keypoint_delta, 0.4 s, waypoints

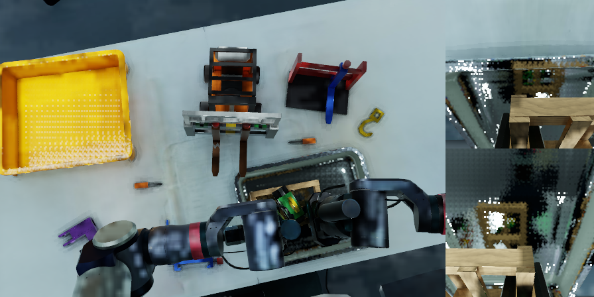R 221 929 18, -20 98 -4, 18 0 -98, 14. L 117 931 -1, 19 98 4, -18 0 98, 14. Camera 992, 0 98 21, 100 0 0

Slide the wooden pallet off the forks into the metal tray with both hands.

R515508504503500486499501514 L516508501502501487498501515
